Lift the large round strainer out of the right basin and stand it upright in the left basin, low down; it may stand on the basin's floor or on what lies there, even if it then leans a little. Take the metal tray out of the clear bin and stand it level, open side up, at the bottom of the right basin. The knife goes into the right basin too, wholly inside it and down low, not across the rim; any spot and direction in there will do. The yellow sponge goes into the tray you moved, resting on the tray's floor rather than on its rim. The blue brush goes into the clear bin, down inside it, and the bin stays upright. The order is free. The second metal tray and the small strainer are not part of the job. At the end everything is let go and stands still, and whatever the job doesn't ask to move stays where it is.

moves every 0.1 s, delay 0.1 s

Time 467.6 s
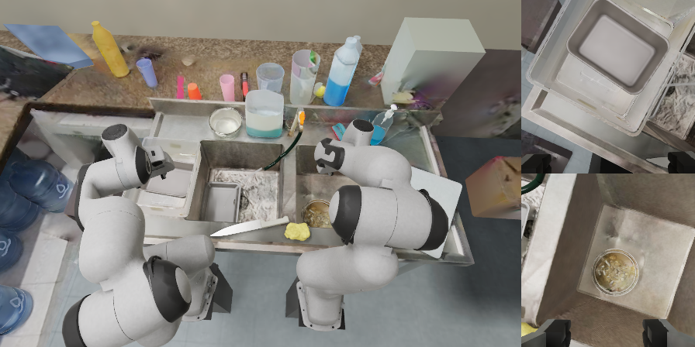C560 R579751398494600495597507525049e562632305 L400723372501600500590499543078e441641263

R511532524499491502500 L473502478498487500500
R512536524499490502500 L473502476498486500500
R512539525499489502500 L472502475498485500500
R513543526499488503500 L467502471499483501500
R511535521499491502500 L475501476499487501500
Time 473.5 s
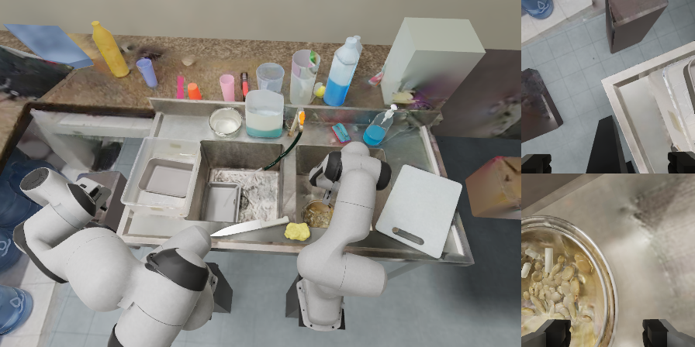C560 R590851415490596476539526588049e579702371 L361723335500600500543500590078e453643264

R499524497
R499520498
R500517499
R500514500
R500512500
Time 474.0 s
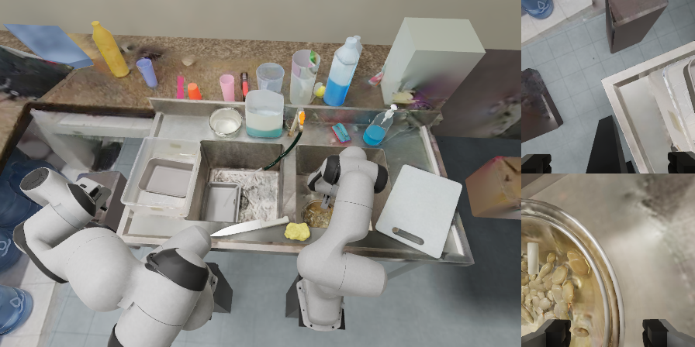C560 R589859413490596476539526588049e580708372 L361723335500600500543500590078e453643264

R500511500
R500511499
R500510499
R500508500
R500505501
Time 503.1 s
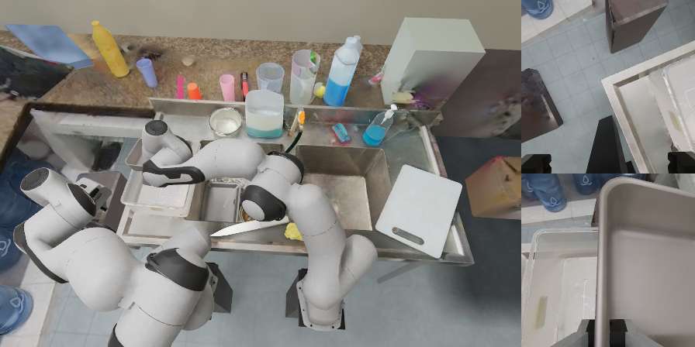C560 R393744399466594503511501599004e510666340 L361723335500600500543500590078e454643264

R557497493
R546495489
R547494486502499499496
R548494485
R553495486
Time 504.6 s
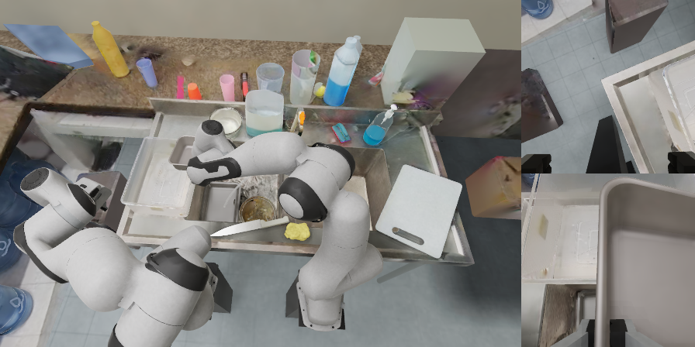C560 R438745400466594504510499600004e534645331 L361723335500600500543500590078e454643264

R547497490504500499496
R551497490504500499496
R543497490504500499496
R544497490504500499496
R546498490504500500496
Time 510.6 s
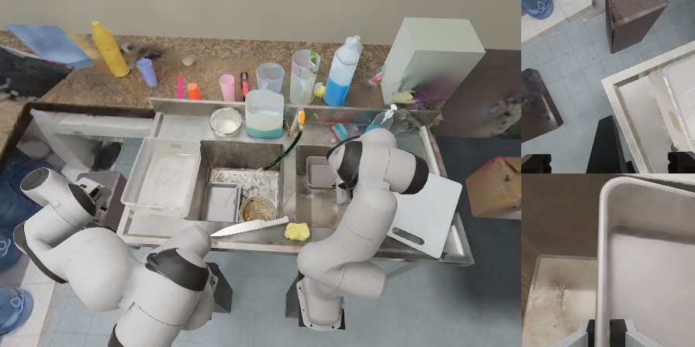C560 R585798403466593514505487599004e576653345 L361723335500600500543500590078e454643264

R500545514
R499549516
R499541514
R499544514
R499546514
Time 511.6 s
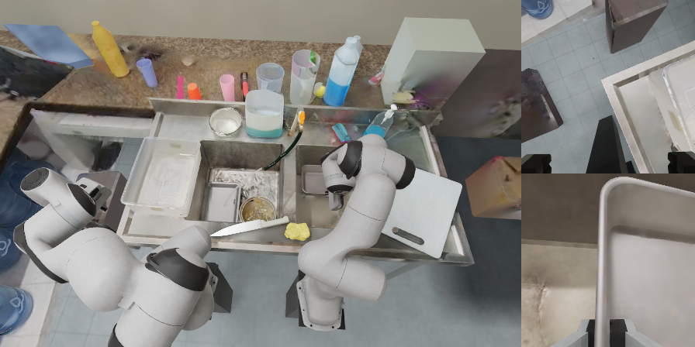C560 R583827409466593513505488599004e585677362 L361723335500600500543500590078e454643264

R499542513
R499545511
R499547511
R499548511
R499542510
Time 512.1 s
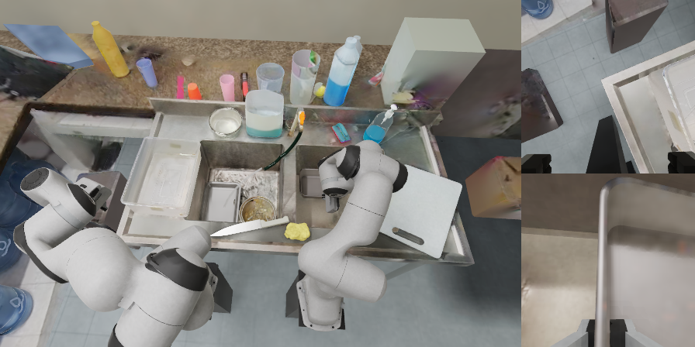C560 R582841411466593513505488599004e587691366 L361723335500600500543500590078e454643264

R500539509
R500534508
R501530507
R501526506
R501522506
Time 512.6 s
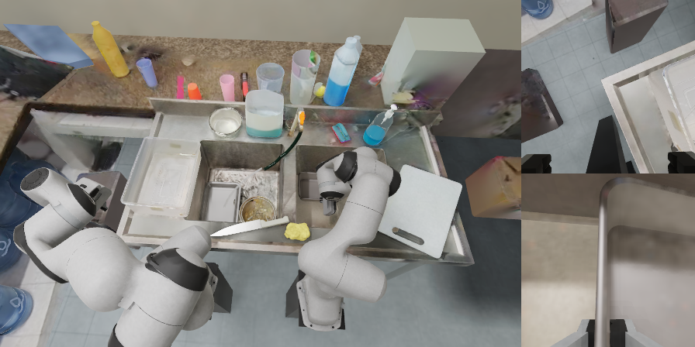C560 R582853413466593513506488599004e588703369 L361723335500600500543500590078e454643264

R501518505
R500515505
R500514504
R500514504
R500514503
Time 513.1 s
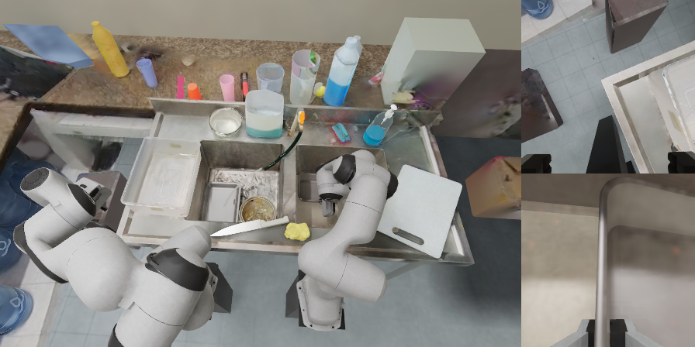C560 R582858413466593514507488599004e588708369 L361723335500600500543500590078e454643264

R500511503
R500508502
R500506502501499499540
R500504502501499499540
R499503502501499499539
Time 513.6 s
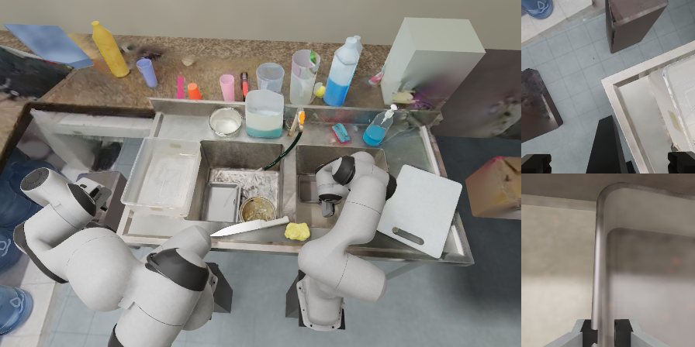C560 R582861414466593514507487599021e588711369 L361723335500600500543500590078e454643264

R499504501501499500517
R499504500
R500505499
R500504498
R500502499
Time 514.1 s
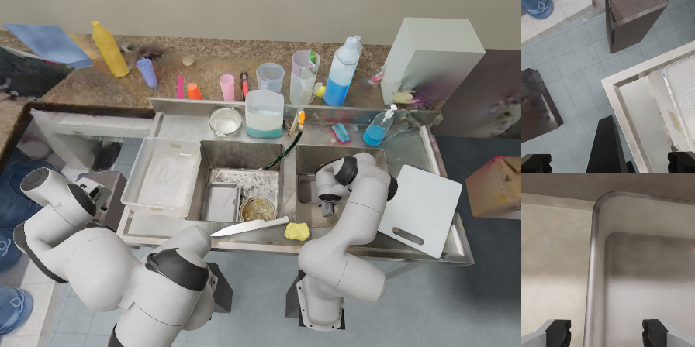C560 R582861414466593515506486599049e590712369 L361723335500600500543500590078e454643264

hold
hold
hold
hold
hold
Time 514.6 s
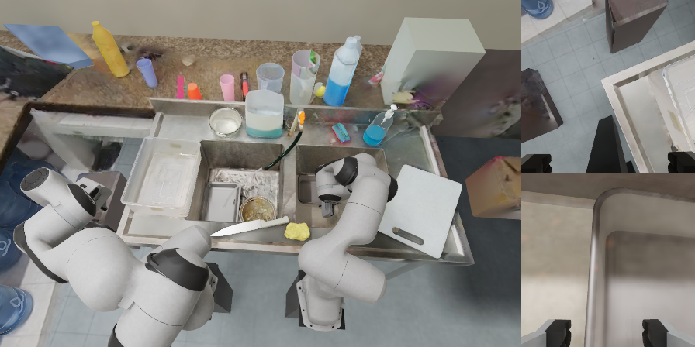C560 R582862414466593515506486599049e590712368 L361723335500600500543500590078e454643264

hold
R504487498
R508475496
R507457494499499499500
R505442492498498498500
R499424490497497496500
R493413488495497494500
R492430487495498495500
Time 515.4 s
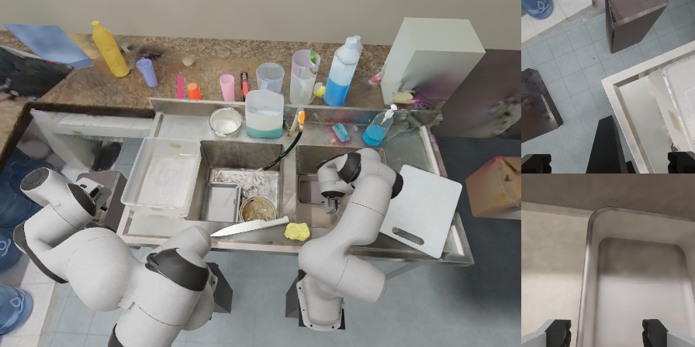C560 R584850416468593516504484599049e589701368 L361723335500600500543500590078e454643264

R488427485494498494500
R487424483493498494500
R487417482492498493500
R486409483492498493500
R488428484494499496500
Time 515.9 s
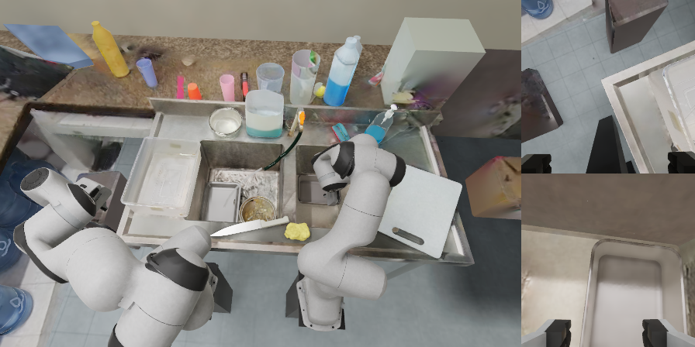C560 R582826416476596512498488599049e579679364 L361723335500600500543500590078e454643264

R485426482494500496500
R484426479494500496500
R477423475493499494500
R468418472493499493500
R470436475495500496500
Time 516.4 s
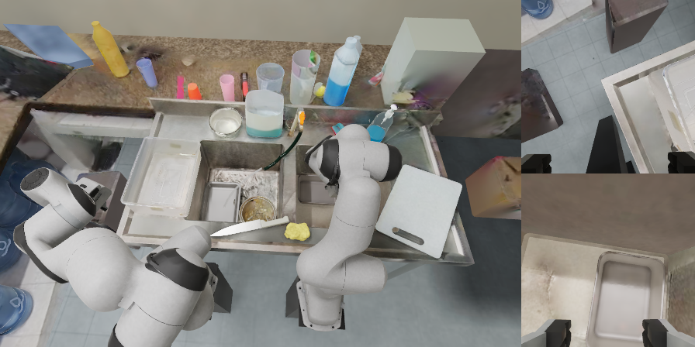C560 R578802415484599506492492599049e565659354 L361723335500600500543500590078e454643264

R460443468495500496500
R454448463494500495500
R452459460494500494500
R449466460495501495500
R450473461495501496500
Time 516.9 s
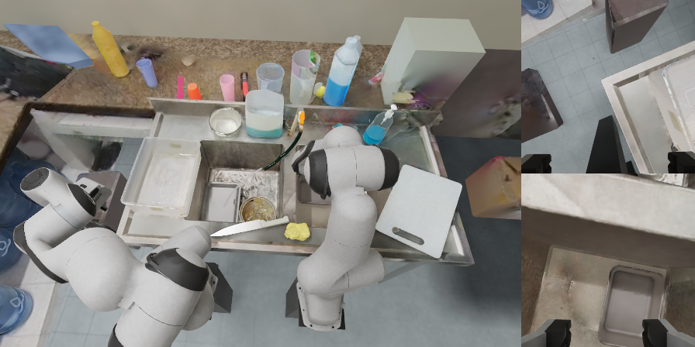C560 R564784408493600502487497599049e554645338 L361723335500600500543500590078e454643264

R464481467496502497500
R467486468496502497500
R467490469496502497500
R462492467496502497500
R468492471497502498500
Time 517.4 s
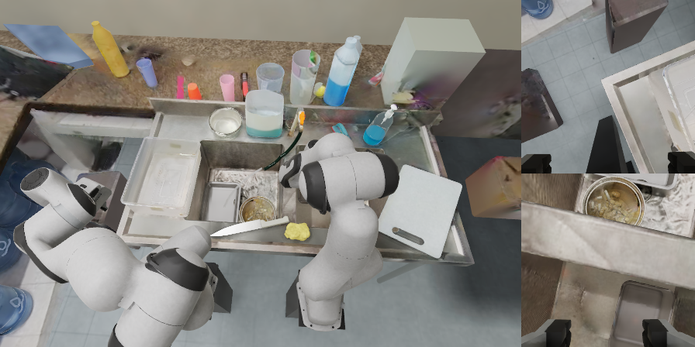C560 R549780399499600499484501599049e549640329 L361723335500600500543500590078e454643264

R466493471497502498500
R466493471497502497500
R462494469497502497500
R469494472497502498500
R467494472497502497500
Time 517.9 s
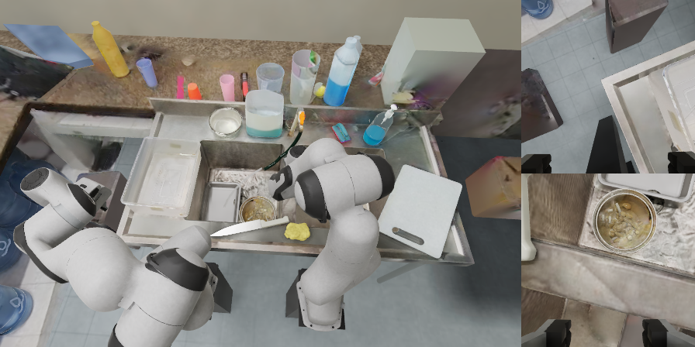C560 R535780391504600497482504598049e546639325 L361723335500600500543500590078e454643264

R466494471496502497500
R462494469496502496500
R468494473497502497500
R467494472497502497500
R467494472497502496500
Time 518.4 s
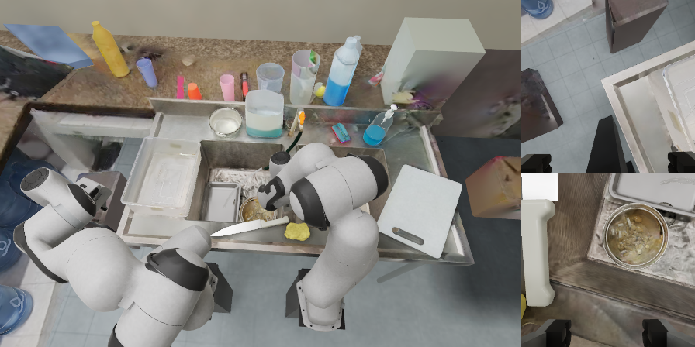C560 R522781384508600495480507598049e542638322 L361723335500600500543500590078e454643264

R464495470496502496500
R470494474497502496500
R469496474497502496500
R469498473497502495500
R468500472497502495500
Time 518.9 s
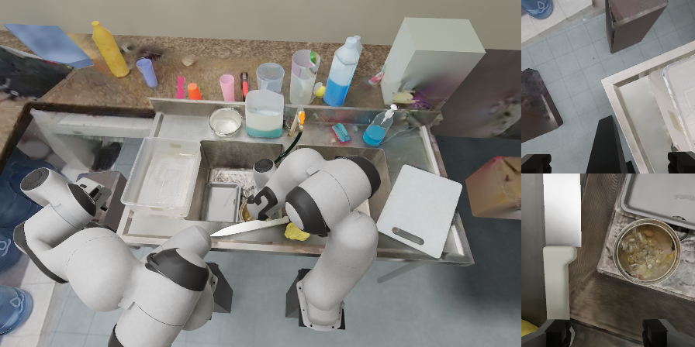C560 R509781375512599493478510597049e539638320 L361723335500600500543500590078e454643264

R474500476497502495500
R484506477498502496500
R495510480498503497500
R501514481499503497500
R504515482499504497500
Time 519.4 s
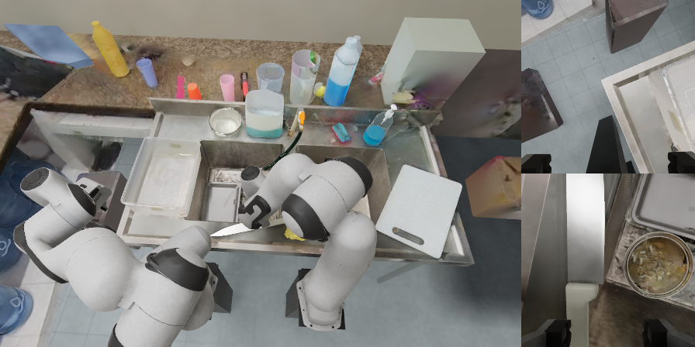C560 R501782367515599491477512597049e536638318 L361723335500600500543500590078e454643264

R503513483500503498500
R502511484500503499500
R502509486500503499500
R502508486501503499500
R502508487501503499500
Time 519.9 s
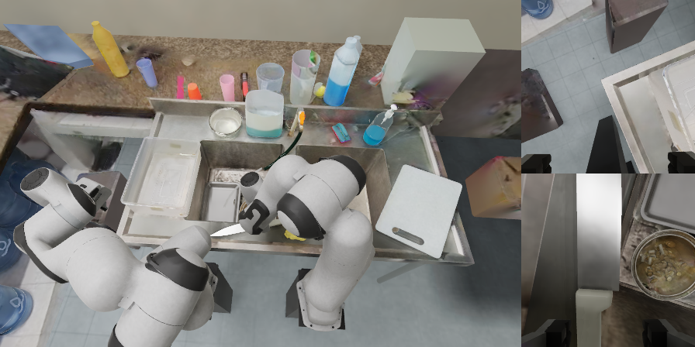C560 R502786363516598490478514597049e533640320 L361723335500600500543500590078e454643264

R502508487501503499500
R502506489500503499500
R502504491500503499500
R501502494501503500500
R501502495501504500500
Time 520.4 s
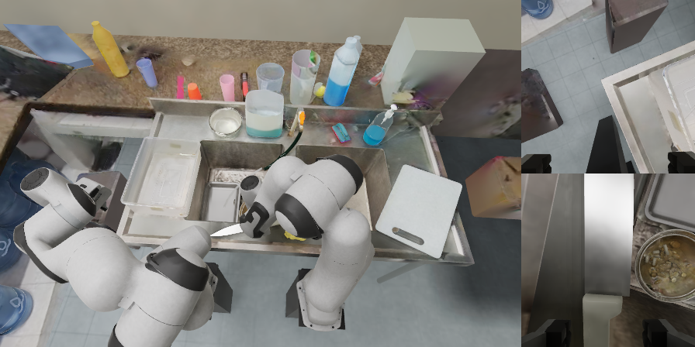C560 R502788361516598490477514596049e532640320 L361723335500600500543500590078e454643264

R502501495501504500500
R502501494500504499500
R502501495
R501500496
hold
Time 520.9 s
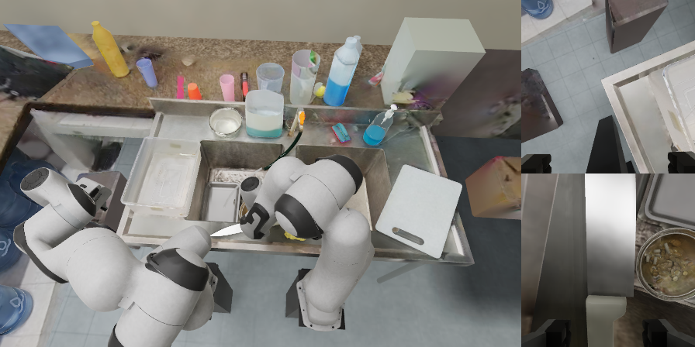C560 R502789359516598490480513597049e532640320 L361723335500600500543500590078e453643264

hold
hold
hold
hold
hold
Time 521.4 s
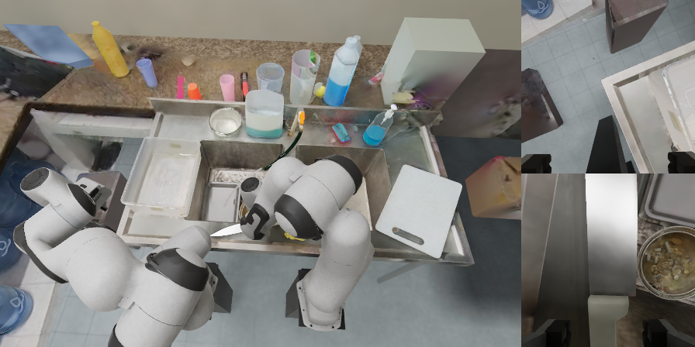C560 R503789359517598490481513597049e532640320 L361723335500600500543500590078e453643264

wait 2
R499505499
R499510499
R499510499
R499514499
R499515499
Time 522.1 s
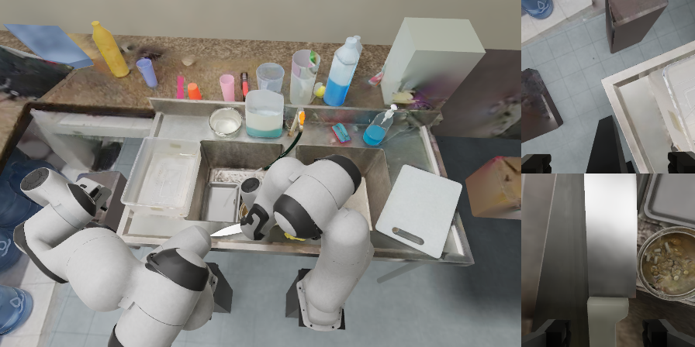C560 R502790359516598490481513597049e531641320 L361723335500600500543500590078e453643264

R499516498
R498515499
R498515499
R497514500
R496513500
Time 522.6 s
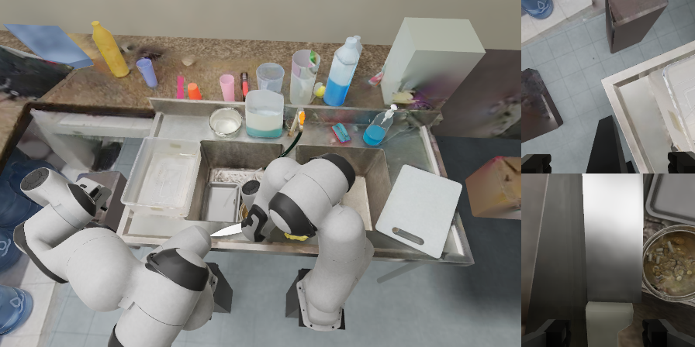C560 R503793358516598490481513597049e529642322 L361723335500600500543500590078e453643264

R496513501
R495511501
R495509502
R495507502
R495506502
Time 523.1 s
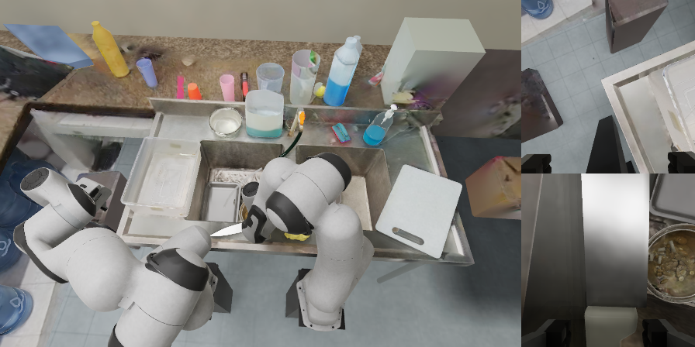C560 R503795358516598490481513597049e527644324 L361723335500600500543500590078e453643264

R495506502
R496506502
R498505502
R500503502
R501501502
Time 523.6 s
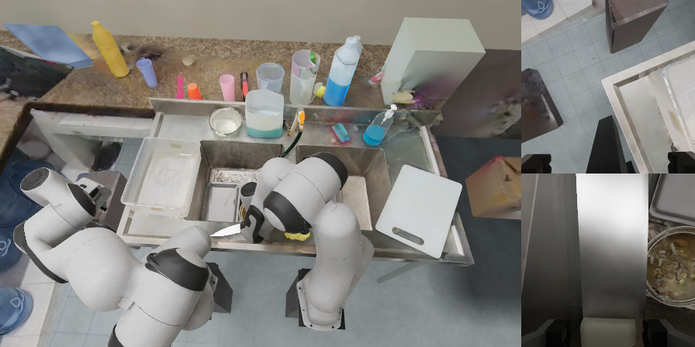C560 R502796358517598490481513597049e526645325 L361723335500600500543500590078e453643264

hold
R501498501
R501498500
R501498499
R501498499
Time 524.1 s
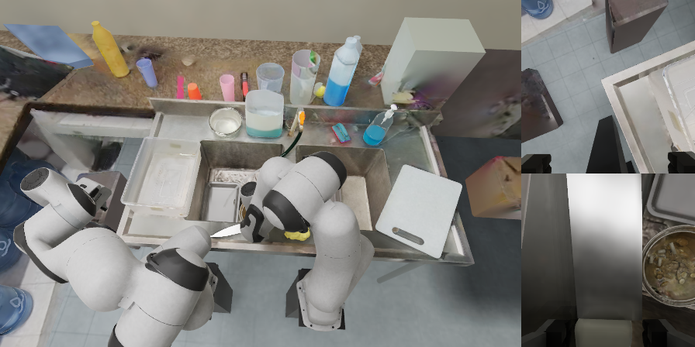C560 R502797359517598490481513597049e526645325 L361723335500600500543500590078e453643264

R501498499
R501498499
R501498499
R501498499
R501498499500499500494
R501498499500499500494
R501498499500500500489
R501498499500500500489
R501498499500500500489
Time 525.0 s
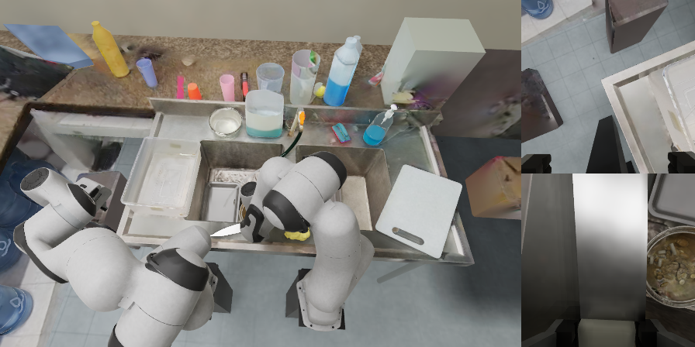C560 R502797359517598490480514597037e526645325 L361723335500600500543500590078e453643264

R501498499501500500489
R500498500501500500494
R500498500501500500494
R498486503501500500494
R496473506500500500504
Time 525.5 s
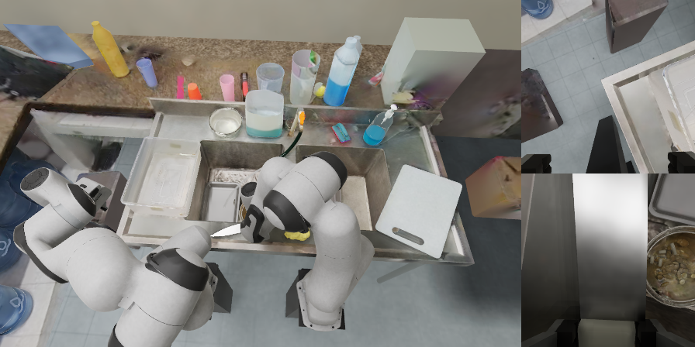C560 R502796358516598490480513597037e527644324 L361723335500600500543500590078e453643264

R497454506
R499437504
R501447502
R503463500
R505482497
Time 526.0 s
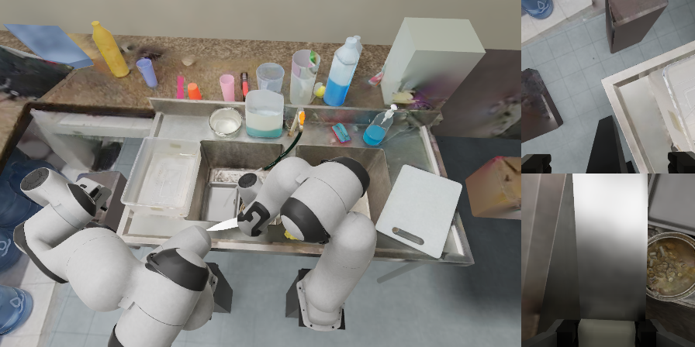C560 R500782361515598490480513597037e535638317 L361723335500600500543500590078e453643264

R506495497
R505501498
R504502500
R502501502
R500501503
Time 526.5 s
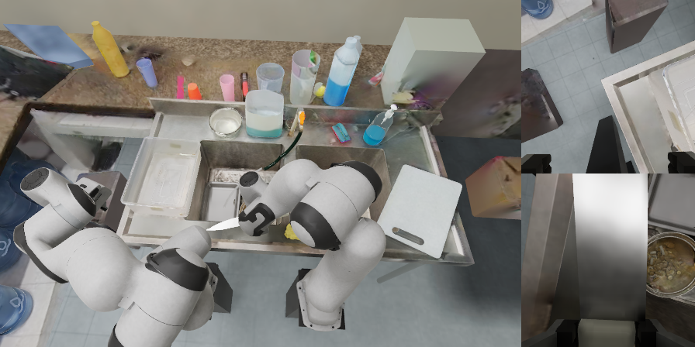C560 R501779359516598490480513597037e540636313 L361723335500600500543500590078e453643264

R499501503
R498501503
R498501503
R498501502
R498501502
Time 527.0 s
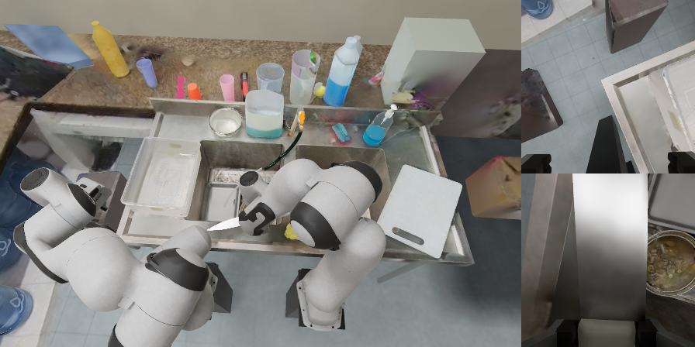C560 R501779360516598490480513597037e540636313 L361723335500600500543500590078e453643264

R499502501
R499502500
hold
hold
hold
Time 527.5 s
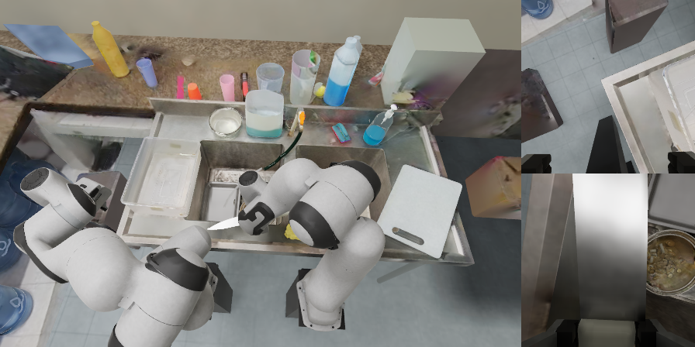C560 R501779360517598490481514597037e539636314 L361723335500600500543500590078e453643264

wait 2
R512499505501501501500
R524499510
R538498515502502501500
R547498517502502502500
R551497516502502503500
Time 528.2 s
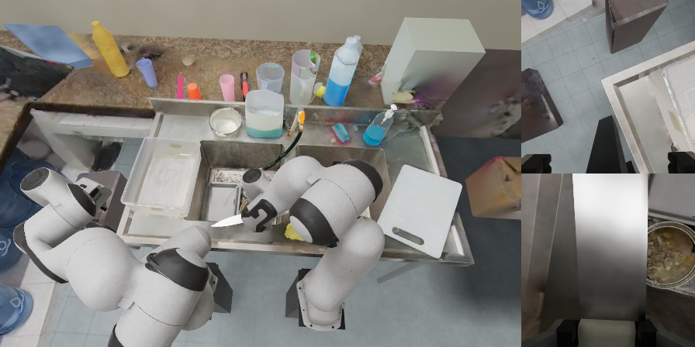C560 R507780364518598490483513598037e540636315 L361723335500600500543500590078e453643264

R537496509502501504500
R535495507502501504500
R535493507503500504500
R541493510503500504500
R535493507503500504500
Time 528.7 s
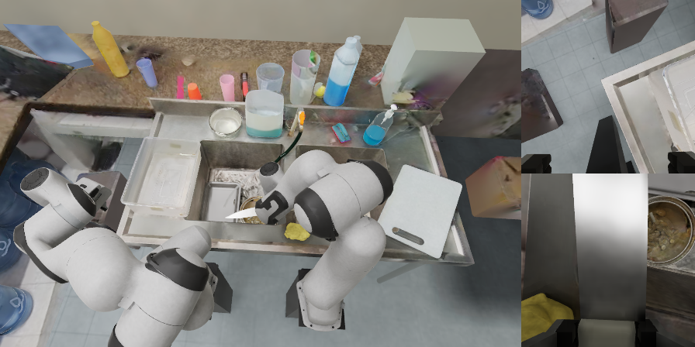C560 R521780371517598490487512598037e544636317 L361723335500600500543500590078e453643264

R537493508503500504500
R538493509503500505500
R542493510503501505500
R534493507503500504500
R536493508503500504500
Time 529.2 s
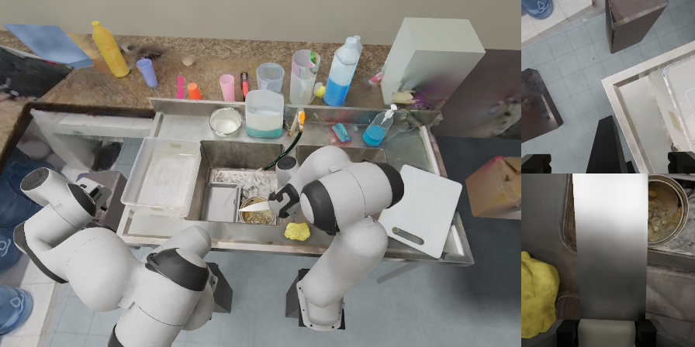C560 R535780377516598491490511599037e549636318 L361723335500600500543500590078e453643264

R536493509503500504500
R540494511503501504500
R533494509503500504500
R534494512504500504500
R536494514504500503500
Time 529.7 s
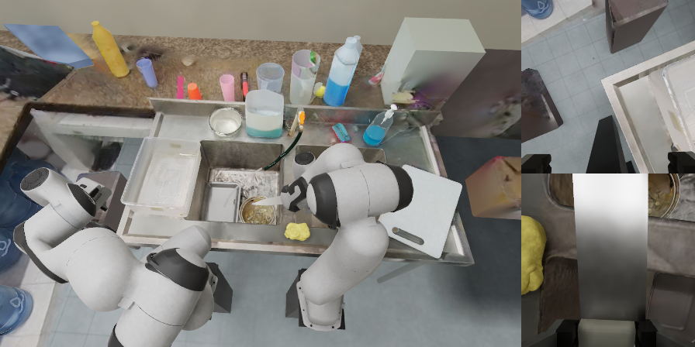C560 R549779381514599492493510599037e553635319 L361723335500600500543500590078e453643264

R540495517504501503500
R533496514503501503500
R535498515503501503500
R536499516503501503500
R541501518503502503500
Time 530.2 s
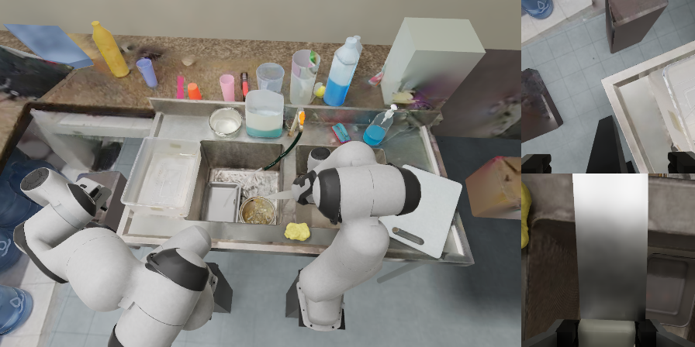C560 R562777387512599494495507600037e556636320 L361723335500600500543500590078e453643264

R534502516502501502500
R536502516502501502500
R537502518503501502500
R541502519503502502500
R534502516503501502500
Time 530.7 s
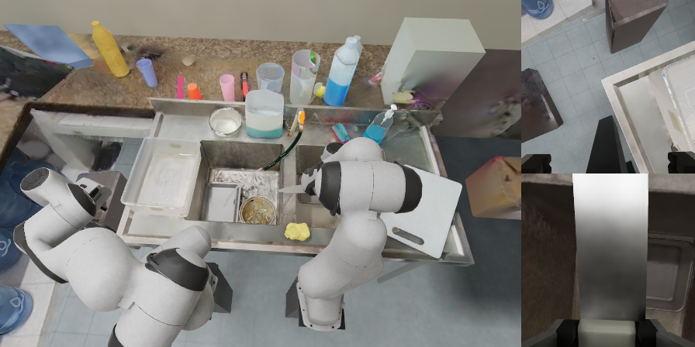C560 R576776392510599495498506600037e558637324 L361723335500600500543500590078e453643264

R536502517503501502500
R538502518503501502500
R542501520503502502500
R533502517502501502500
R534505517502501502500
